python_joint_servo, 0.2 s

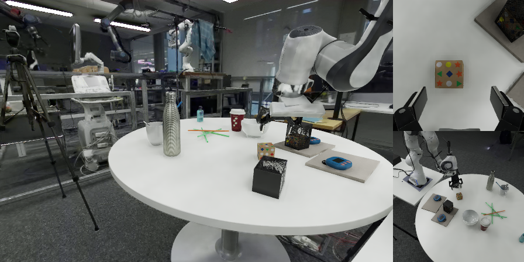R joints 19 5 -16 -148 -65 163 107, 491 26 115, 35 -28 -90, -65 -76 -2, 87. Camera 71 625 300, 82 -51 -26, -53 -85 1
arm.servo_j([0.340, 0.088, -0.285, -2.576, -1.131, 2.850, 1.861])
arm.gripper.move(0.087)

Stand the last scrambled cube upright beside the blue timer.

arm.servo_j([0.382, 0.151, -0.280, -2.519, -1.257, 2.793, 2.047])
arm.gripper.move(0.088)
